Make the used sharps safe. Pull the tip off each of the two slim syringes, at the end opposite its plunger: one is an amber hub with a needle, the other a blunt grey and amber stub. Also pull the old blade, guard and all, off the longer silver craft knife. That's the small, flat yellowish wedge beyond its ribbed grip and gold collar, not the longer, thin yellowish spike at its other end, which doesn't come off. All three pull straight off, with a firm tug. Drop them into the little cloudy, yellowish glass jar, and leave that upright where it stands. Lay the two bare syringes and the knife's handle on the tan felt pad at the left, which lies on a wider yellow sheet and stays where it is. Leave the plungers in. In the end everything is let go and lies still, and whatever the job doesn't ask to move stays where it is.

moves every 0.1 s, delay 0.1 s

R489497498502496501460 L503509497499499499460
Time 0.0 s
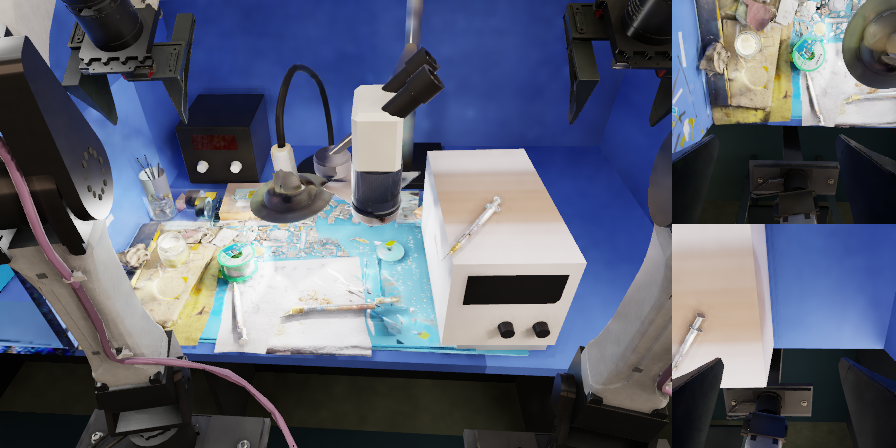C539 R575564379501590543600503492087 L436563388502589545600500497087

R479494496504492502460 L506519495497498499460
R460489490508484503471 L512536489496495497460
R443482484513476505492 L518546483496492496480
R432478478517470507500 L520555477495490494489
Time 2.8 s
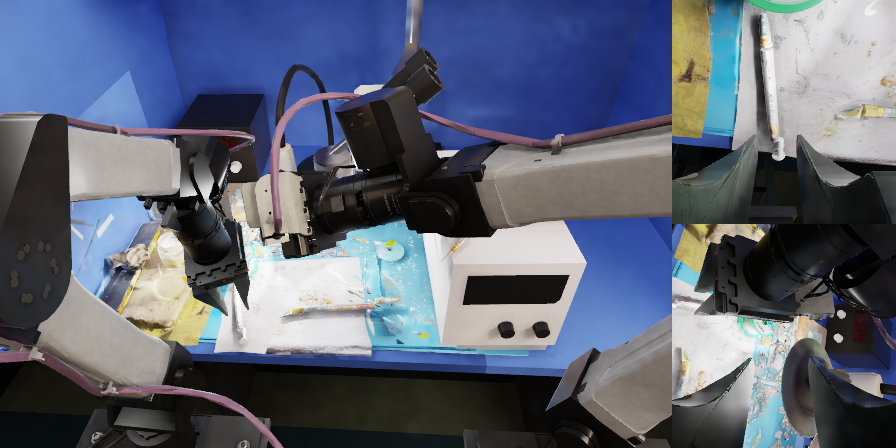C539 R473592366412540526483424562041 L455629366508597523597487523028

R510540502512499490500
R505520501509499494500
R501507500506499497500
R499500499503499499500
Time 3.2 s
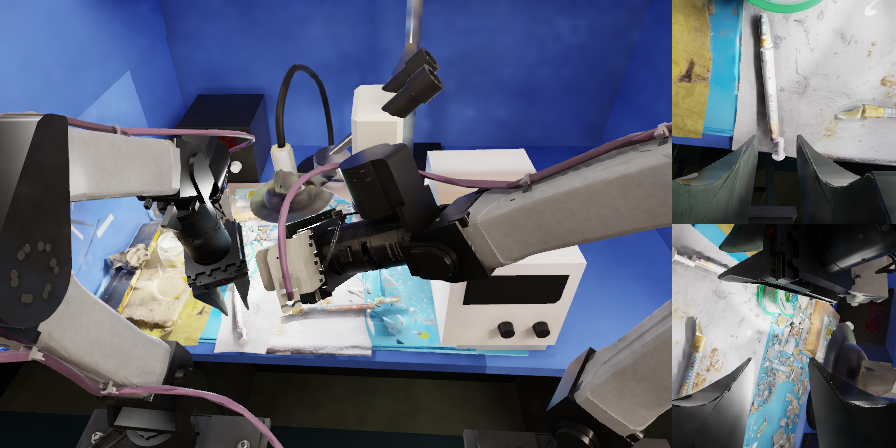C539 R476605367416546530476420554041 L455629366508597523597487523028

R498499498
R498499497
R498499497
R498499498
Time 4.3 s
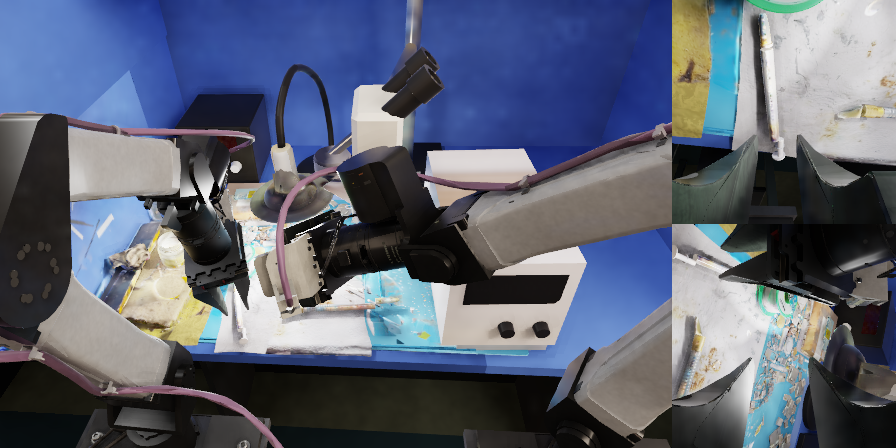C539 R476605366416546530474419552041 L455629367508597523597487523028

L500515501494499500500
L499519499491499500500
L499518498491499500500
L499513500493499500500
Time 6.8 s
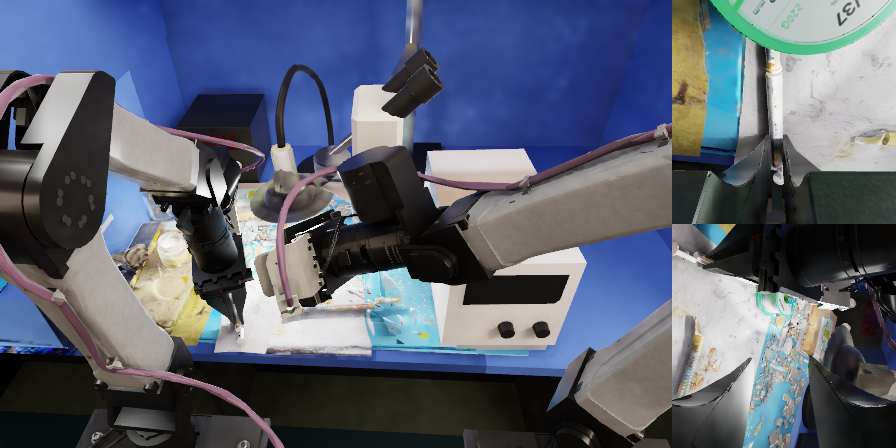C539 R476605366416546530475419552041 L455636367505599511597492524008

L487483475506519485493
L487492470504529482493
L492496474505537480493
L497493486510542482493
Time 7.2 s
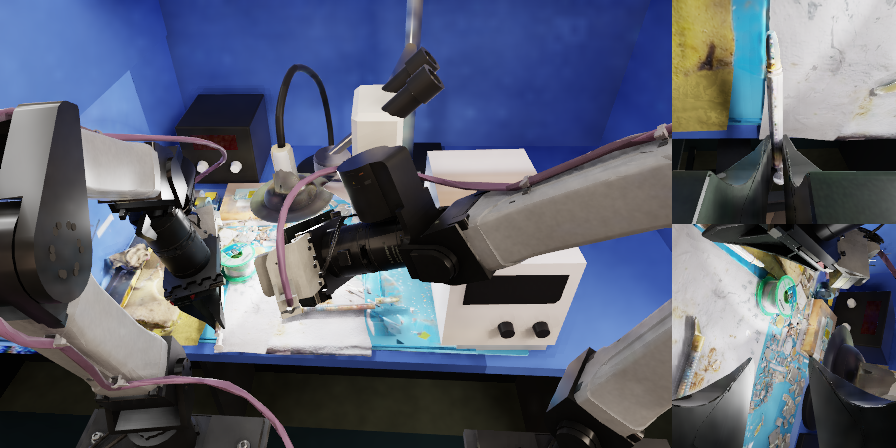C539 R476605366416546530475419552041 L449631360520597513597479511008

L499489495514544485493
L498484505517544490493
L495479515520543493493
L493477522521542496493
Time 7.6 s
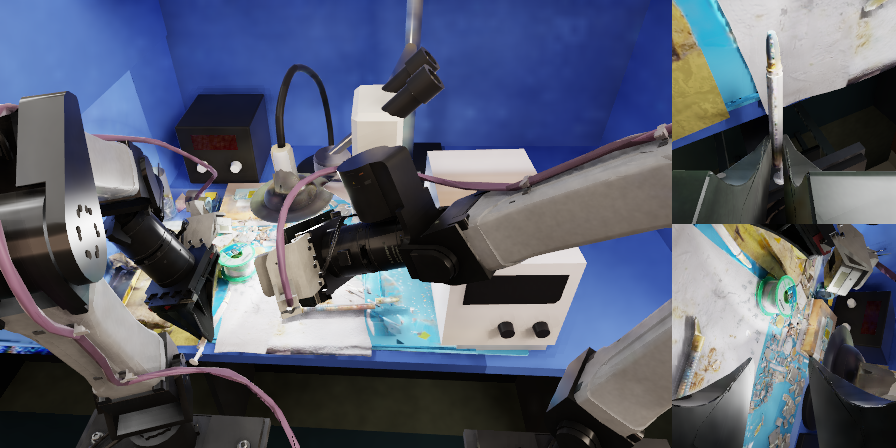C539 R476605366416546530475419552041 L448629355537593507590466472008

L492477523521541498493
L492480521519541498493
L492482520517541498493
R491502502502496498500 L492486519516541496493
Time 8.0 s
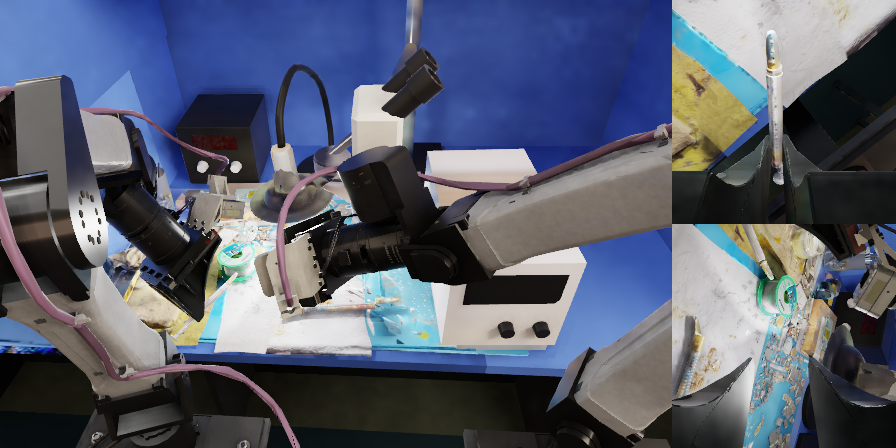C539 R476605366416546530475419552041 L445624359541591505569472434008

R482503503503493497500 L493489519515541495493
R465510505507485494500 L493491518514540493493
R451512506511478494500 L494493517514539492493
R454513504511478497500 L495495515513532493493
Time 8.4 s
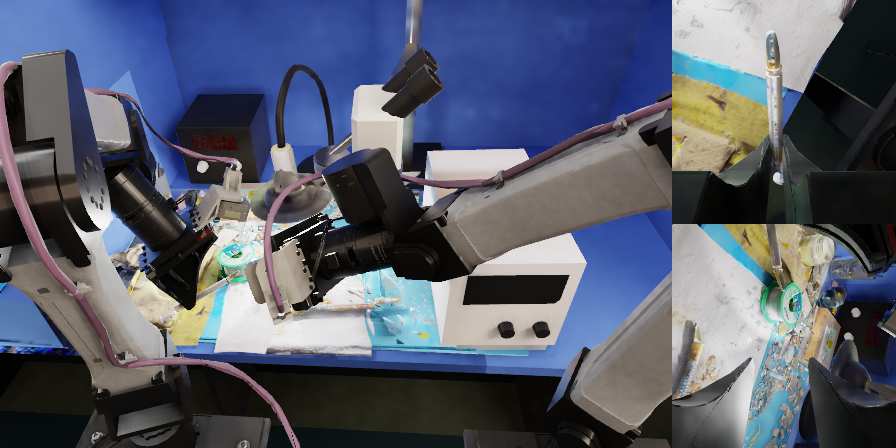C539 R471608367417549526467419548041 L443622362545589494536475410008

R463513500509481500500 L497495513511526494493
R476506498506486501500 L498494510508516495493
R484501497503491501500 L499495509506509496493
R488496498502494501500 L499495507505504497493
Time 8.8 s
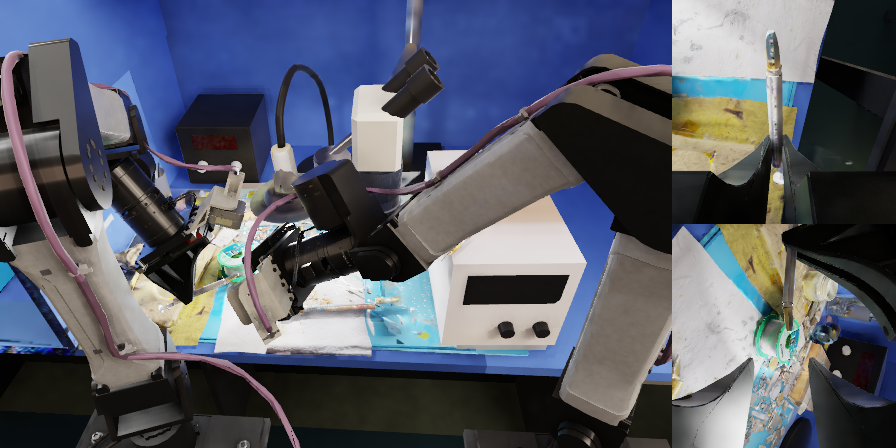C539 R462614368415550517458417537041 L442622364547587488511481403008

R489495499501495502500 L499495506504501498493
R490496500501496501500 L499494505503500498493
R491497500500496501500 L499494505502499498493
R494498500 L500495505502499498493
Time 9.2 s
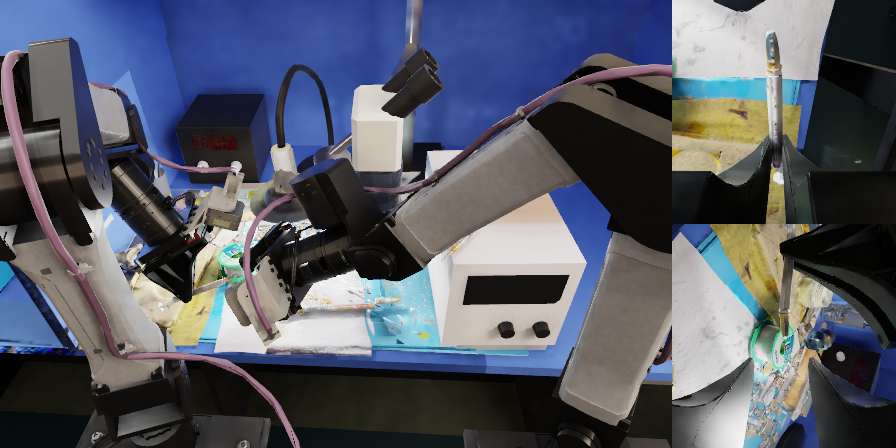C539 R461613368414549516458416534041 L442621365547587489509483402008

R497501499 L501497504
L502498501
L502499501
hold
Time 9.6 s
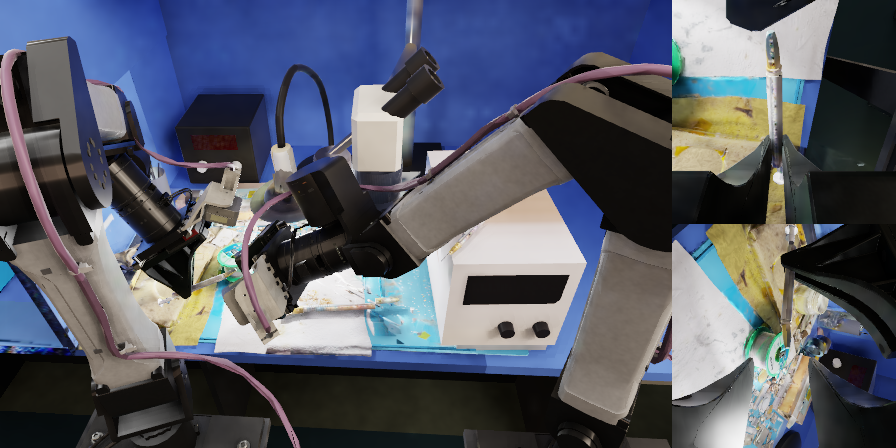C539 R459612367413548513458416533041 L442621366548587490509484402008

hold
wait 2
R497499499
R493498498
R488500496
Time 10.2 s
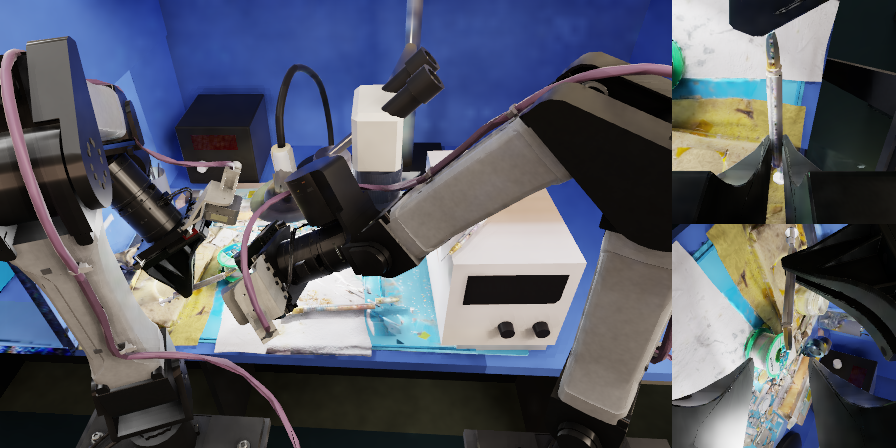C539 R459612367413548513458416533041 L442620366549587491509484402008

R486503496
R489505498
R493503501500504500500
R496500503500504501500
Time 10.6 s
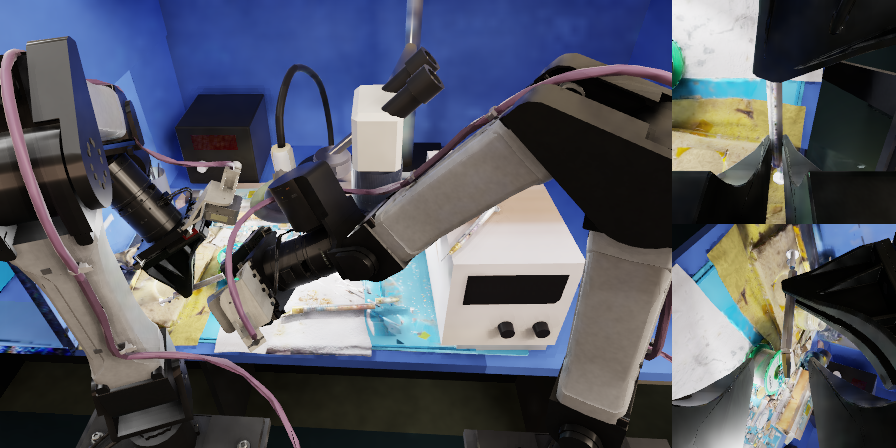C539 R455614365414549511456416532041 L442620366549587491509484402008

R498498504500504501500
R500499504500503500500
R500498503500503500500
R500499503
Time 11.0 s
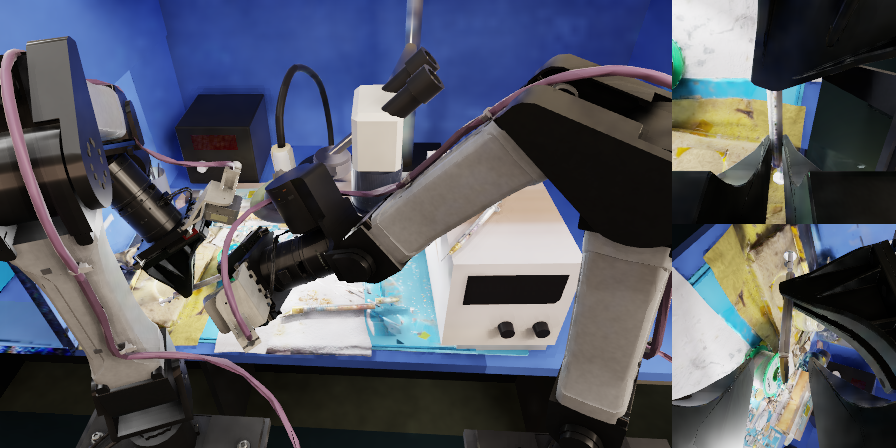C539 R454613365413549511457416532041 L442620366549587491509484402008

R500500502
hold
hold
hold
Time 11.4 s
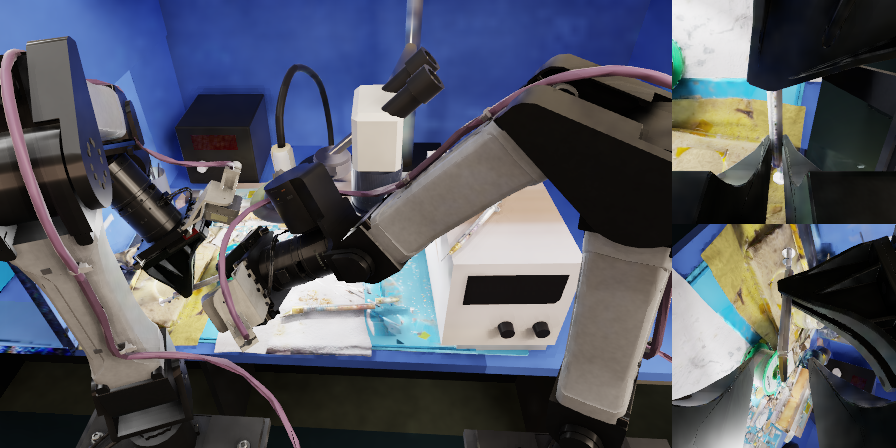C539 R454613366414549513457416533041 L442620366549587491509484402008

hold
hold
hold
R500499500500500501460
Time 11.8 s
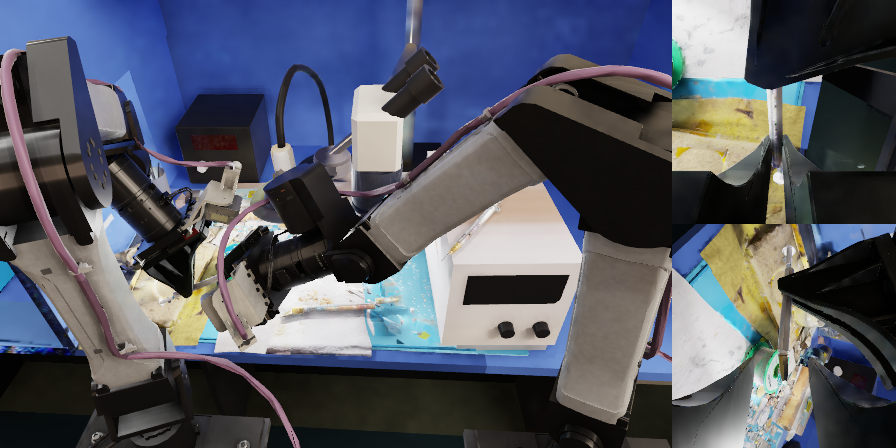C539 R454614366414549514457416534041 L442620366549587491509484402008

R500499500500500501460
R500500500500500500482
R501501500500500500495
R501501500500499500495
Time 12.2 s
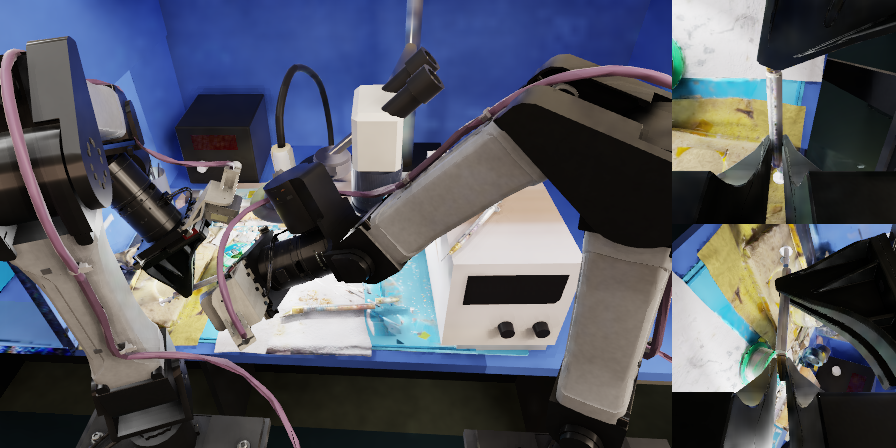C539 R454613366414548514458416534006 L442620366549587491509484402008

R501501500500500500495
R504499500 L497501499
R507498500 L495502499
R513496501 L490504498
R519493502 L486506497
R525490501 L481507497
R530488503 L477509497501502503493
R529489504 L471511498501502507493
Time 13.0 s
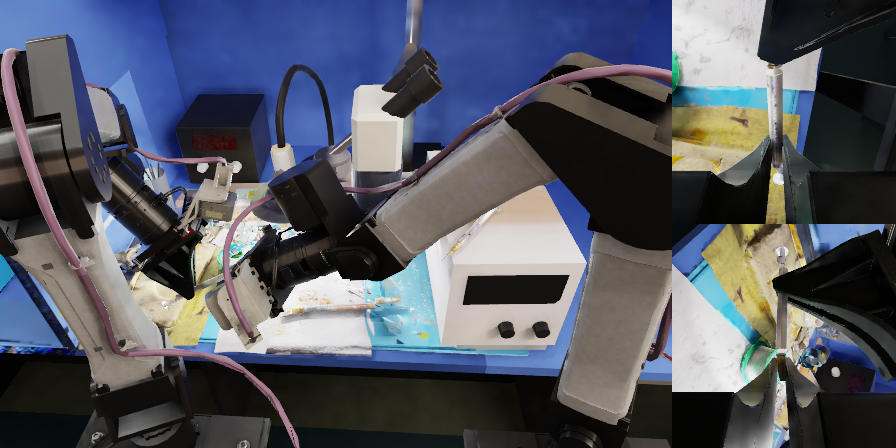C539 R456612366414549512457416533006 L443620365556582490510482402008

R526490504 L468512497501503510493
R514496498 L484505496499500507493
R510500497 L490503500499495506493
R509501497 L490501501498485509493
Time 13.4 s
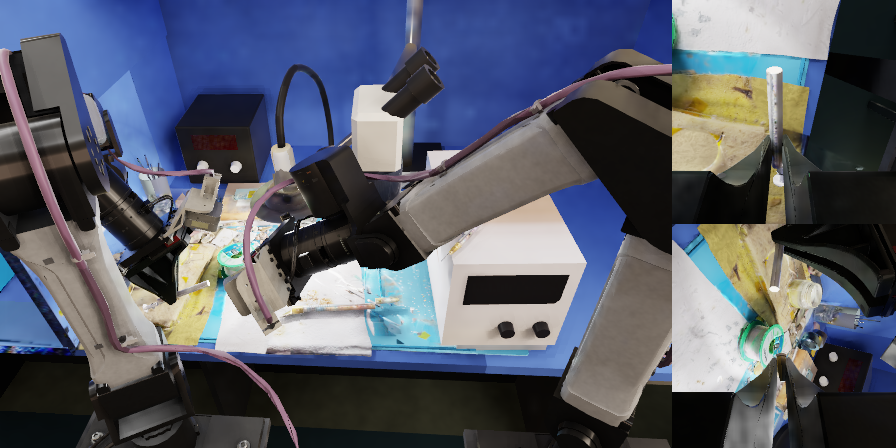C539 R461609368414548515459416534006 L436623366550586492511484402008

R509500497 L489499501497477512493
R509500497 L488498500496469514493
R508500497 L489499497494465514493
R505499498 L490502496491462513493
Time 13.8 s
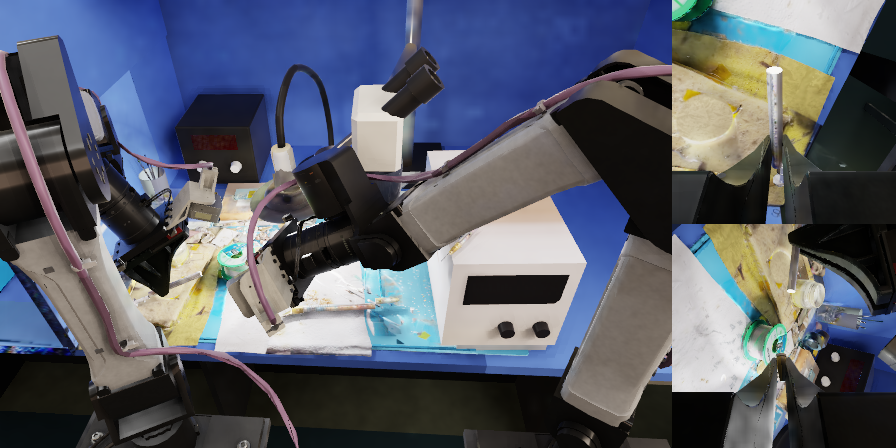C539 R462609367414548514458416534006 L431623370540592503535488407008

R503499499 L490505496490461513493
R502500499 L490506496491460512493
L490505495492459511493
R498500501497502500495 L490504493494459510493
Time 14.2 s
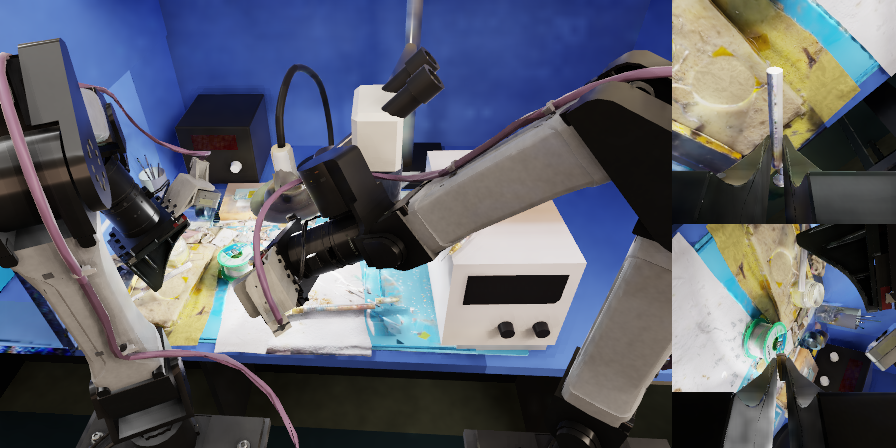C539 R463609367413548513458416533006 L427623373525596511568491427008

R495500502494505501495 L491503493496458510493
R488498505487511504495 L491504494497458508493
R481497508480517506495 L491507497498458507493
R475496513474521508495 L493516501495464505493
